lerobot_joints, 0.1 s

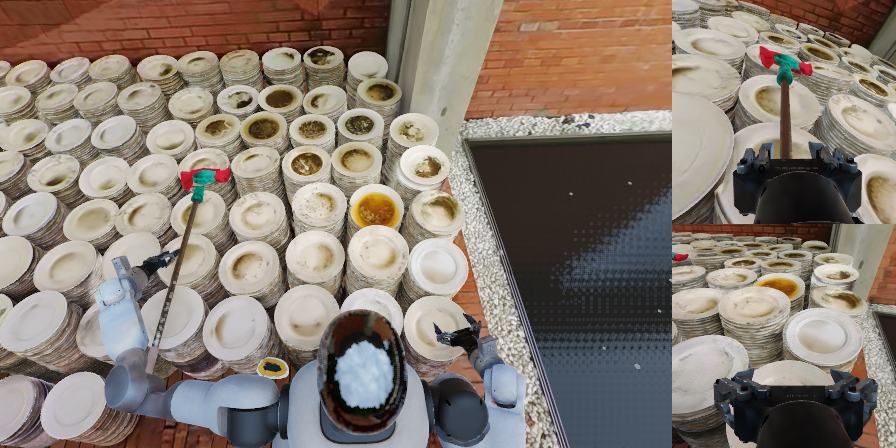R joints -113 76 72 136 19 -31 -37, 302 -335 608, 79 20 -57, 26 -96 3, 103. L joints 33 -27 -10 -45 -61 27 42, 601 637 566, 80 -24 -55, -4 -94 34, 50. Camera -107 40 1802, 55 -1 -84, -3 -100 0
{"right_j1.pos": -112.8, "right_j2.pos": 76.2, "right_j3.pos": 72.0, "right_j4.pos": 135.9, "right_j5.pos": 18.9, "right_j6.pos": -31.0, "right_j7.pos": -37.1, "right_grip.pos": 100, "left_j1.pos": 33.4, "left_j2.pos": -27.4, "left_j3.pos": -9.9, "left_j4.pos": -44.7, "left_j5.pos": -61.3, "left_j6.pos": 27.4, "left_j7.pos": 41.6, "left_grip.pos": 48}

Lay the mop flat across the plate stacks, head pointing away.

{"right_j1.pos": -112.8, "right_j2.pos": 76.2, "right_j3.pos": 72.0, "right_j4.pos": 135.9, "right_j5.pos": 18.9, "right_j6.pos": -31.0, "right_j7.pos": -37.1, "right_grip.pos": 100, "left_j1.pos": 31.8, "left_j2.pos": -28.3, "left_j3.pos": -9.1, "left_j4.pos": -43.0, "left_j5.pos": -60.0, "left_j6.pos": 27.2, "left_j7.pos": 42.1, "left_grip.pos": 47}
